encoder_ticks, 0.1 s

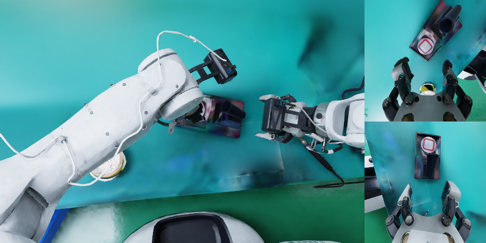R joints 19 -39 -55 -108 -30 -4 2, 387 -133 92, 30 62 -73, 95 -25 18, 80. L joints 29 -62 -21 -92 34 -8 -70, 430 41 114, 17 -29 -94, -90 -43 -3, 78. Camera 181 174 867, 26 -14 -95, -11 -99 11
2261,1608,1427,820,1712,2002,2070,80,2379,1342,1813,997,2432,1962,1248,78

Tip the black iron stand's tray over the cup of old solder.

done
